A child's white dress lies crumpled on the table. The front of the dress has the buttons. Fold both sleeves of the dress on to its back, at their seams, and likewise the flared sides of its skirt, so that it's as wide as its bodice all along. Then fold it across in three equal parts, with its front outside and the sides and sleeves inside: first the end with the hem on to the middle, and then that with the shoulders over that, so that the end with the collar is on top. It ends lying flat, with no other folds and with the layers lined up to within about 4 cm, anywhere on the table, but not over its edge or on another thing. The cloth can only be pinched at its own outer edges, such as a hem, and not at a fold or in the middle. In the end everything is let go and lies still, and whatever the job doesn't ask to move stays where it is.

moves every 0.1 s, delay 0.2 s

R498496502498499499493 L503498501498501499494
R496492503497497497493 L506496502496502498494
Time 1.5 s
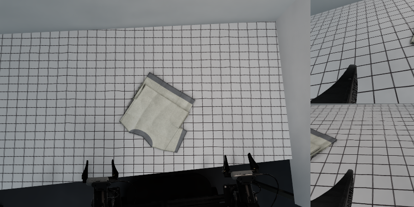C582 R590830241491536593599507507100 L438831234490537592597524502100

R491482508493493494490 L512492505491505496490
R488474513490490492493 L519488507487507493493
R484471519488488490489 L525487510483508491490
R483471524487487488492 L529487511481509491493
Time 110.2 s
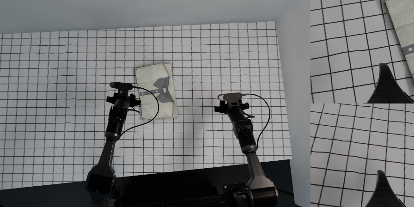C582 R580827303492578562599502511041 L467829307504589545599502488041

hold
hold
hold
hold
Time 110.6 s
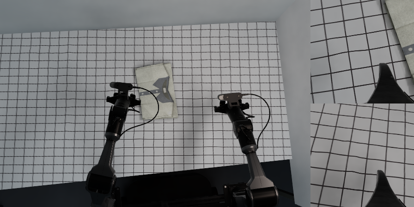C582 R580827303492578562599502511041 L467829308504589545599502488041

done
